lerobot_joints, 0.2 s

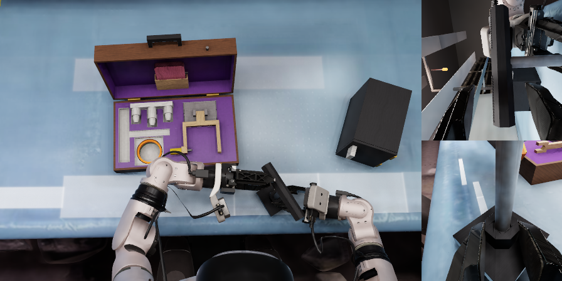R joints -9 -44 22 27 31 -29 69, 217 -122 24, 23 93 -30, 97 -24 1, 28. L joints -43 19 -26 32 81 -72 23, 237 -84 112, -7 -100 0, 1 0 -100, 49. Camera 98 33 940, 27 0 -96, 0 -100 0
{"right_j1.pos": -9.3, "right_j2.pos": -43.8, "right_j3.pos": 21.9, "right_j4.pos": 27.1, "right_j5.pos": 31.2, "right_j6.pos": -28.9, "right_j7.pos": 68.9, "right_grip.pos": 33, "left_j1.pos": -43.1, "left_j2.pos": 18.8, "left_j3.pos": -26.2, "left_j4.pos": 32.1, "left_j5.pos": 80.9, "left_j6.pos": -72.5, "left_j7.pos": 22.5, "left_grip.pos": 59}

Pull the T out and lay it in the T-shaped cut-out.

{"right_j1.pos": -9.3, "right_j2.pos": -43.8, "right_j3.pos": 21.9, "right_j4.pos": 27.1, "right_j5.pos": 31.2, "right_j6.pos": -28.9, "right_j7.pos": 68.9, "right_grip.pos": 0, "left_j1.pos": -43.5, "left_j2.pos": 17.3, "left_j3.pos": -26.8, "left_j4.pos": 32.9, "left_j5.pos": 81.4, "left_j6.pos": -71.4, "left_j7.pos": 21.7, "left_grip.pos": 59}
